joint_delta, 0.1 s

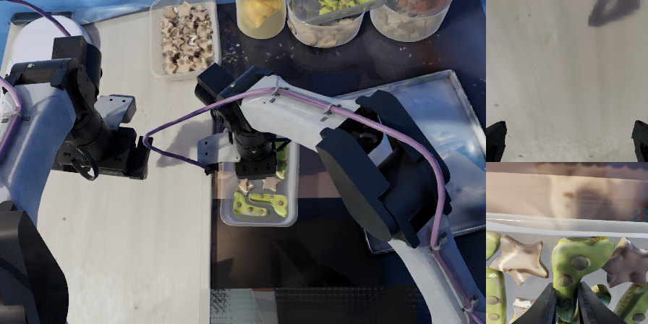R joints 34 133 98 -55 0 -50, 359 -5 17, 0 0 -100, 100 -9 0, 14. L joints -5 108 86 -69 0 11, 346 218 134, -1 0 -100, -29 -96 0, 89. Camera -1 8 860, 41 1 -91, -14 -99 -8

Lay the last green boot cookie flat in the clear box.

R500505495506497501498 L500500500500500500501
